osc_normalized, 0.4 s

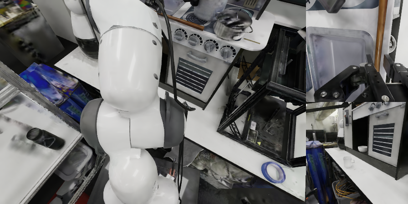R 652 101 558, 40 -12 -91, -87 27 -42, 23. Camera 30 -37 857, 50 14 -86, 26 -97 0

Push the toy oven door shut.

[-0.284, -0.090, -0.007, -0.002, -0.004, -0.008, 0.47]
